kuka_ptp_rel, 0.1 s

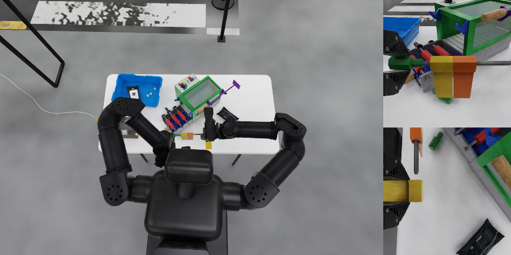R joints -89 -47 106 -129 -151 7 -73, 335 -95 161, 14 2 -99, 11 -99 -1, 35. L joints -109 21 -139 -141 116 38 90, 333 118 159, 76 7 -64, -64 -7 -77, 23. Camera -40 -22 1294, 36 2 -93, 6 -100 0

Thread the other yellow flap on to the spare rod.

R: PTP_REL {A1 0.06, A2 0.51, A3 -0.10, A4 0.09, A5 -0.04, A6 -0.40, A7 -0.19}
R: GRIP(0.0)
L: GRIP(0.0)
